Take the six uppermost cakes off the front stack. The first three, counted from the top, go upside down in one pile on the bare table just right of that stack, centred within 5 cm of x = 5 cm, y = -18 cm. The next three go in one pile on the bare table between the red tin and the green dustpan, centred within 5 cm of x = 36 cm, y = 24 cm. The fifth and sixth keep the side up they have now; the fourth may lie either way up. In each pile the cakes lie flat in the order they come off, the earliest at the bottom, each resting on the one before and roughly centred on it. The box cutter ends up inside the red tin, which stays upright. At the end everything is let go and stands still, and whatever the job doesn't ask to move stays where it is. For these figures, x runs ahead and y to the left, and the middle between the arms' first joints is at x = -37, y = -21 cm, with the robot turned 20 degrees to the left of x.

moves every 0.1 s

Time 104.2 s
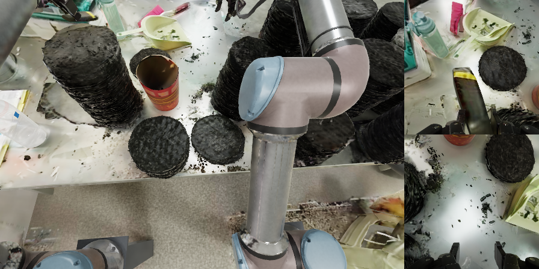C564 R523623442485597517431477569050 L396607409512594532586506449036

L567482510483529520490
L563483504484528519490
L557484499486526517490
L550485496487523515490
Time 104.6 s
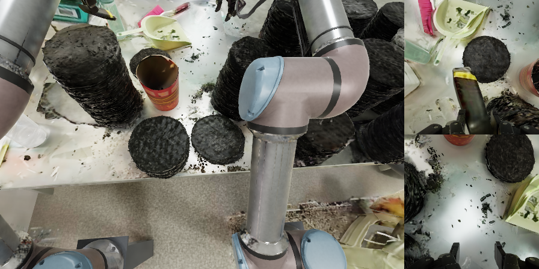C564 R523623442485597517431477569050 L413602412501599515568510427036

L542487495489520513490
L533490495491516511490
L524493496494512508490
L515497497496508505490
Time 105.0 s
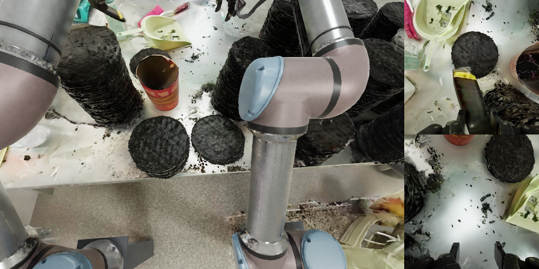C564 R523623442485597517431477569050 L421599411494599508557510418036

L509500498497505503490
L505501499498502502490
L503502500
L502502501
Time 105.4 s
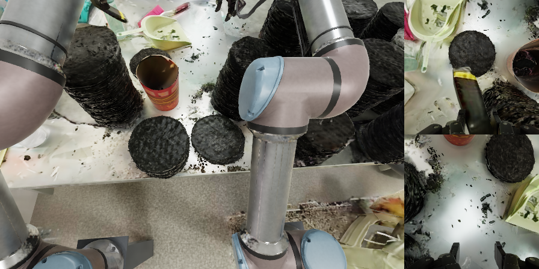C564 R523623442485597517431477569050 L423598410492599506554510416036

L501503501
L501503501
L501503501
L501503501
L501503501
L501503501
L501503501
L500503501
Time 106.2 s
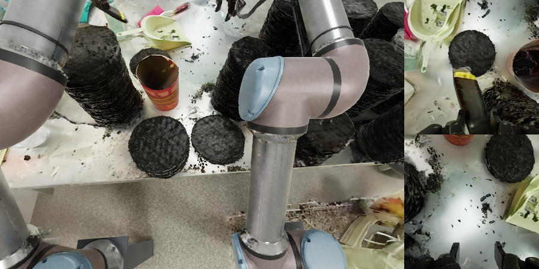C564 R523623442485597517431477569050 L424598410491599506554510416036

L500502501
hold
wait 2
L509503494499504502490
L533509479496513507490
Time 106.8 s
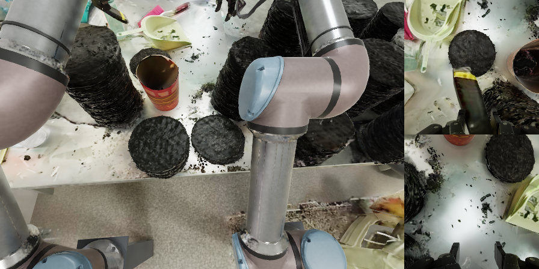C564 R523623442485597517431477569050 L424599410491599505553510416036

L561517456491526513490
L585522433488538520490
L595526416485546524490
L575521429488538520490
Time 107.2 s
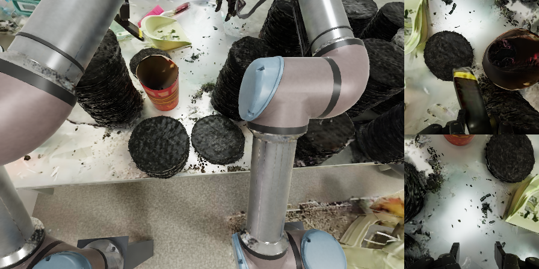C564 R523623442485597517431477569050 L443605397478597500527507404036

L565519430489537520490
L547514444492529516490
L531509460494521511490
L518505474497513507490
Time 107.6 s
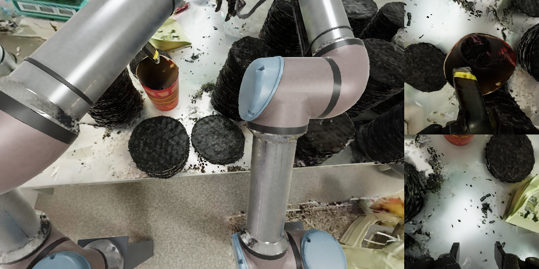C564 R523623442485597517431477569050 L456609384464593500501501400036

L509502485498507503490
L504500492499504502490
L501499496
L500499498
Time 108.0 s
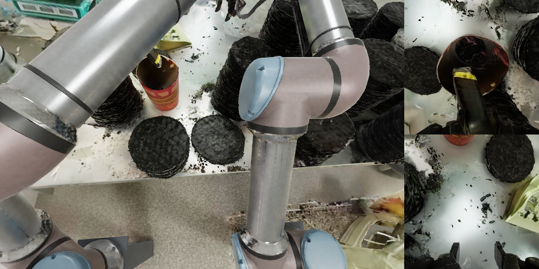C564 R523623442485597517431477569050 L457609381462593501496499400036

L500499498
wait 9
L501510502
L503537505
L504570506
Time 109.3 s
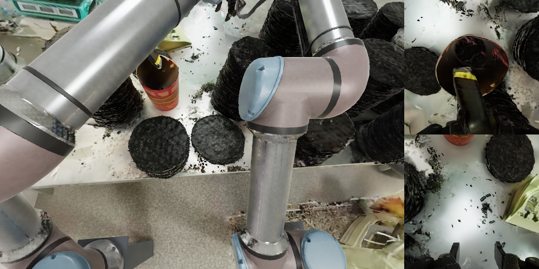C564 R523623442485597517431477569050 L458612381462593501496500400036

L504600505
L502614501
L499602498
L499574496
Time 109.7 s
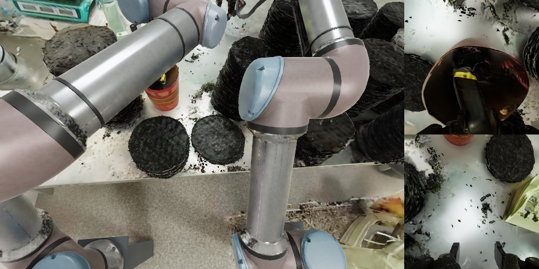C564 R523623442485597517431477569050 L458635382462593501496500400036

L498547496
L499526498
L500514499
L500508500
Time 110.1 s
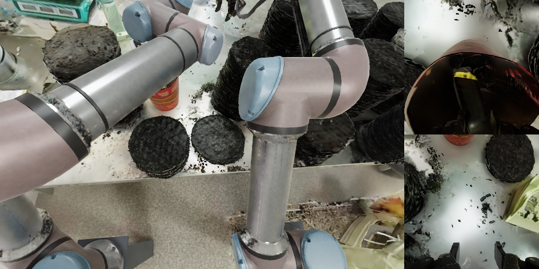C564 R523623442485597517431477569050 L458643381462593501496500400036

L500505500
L500504500
L500503500
hold
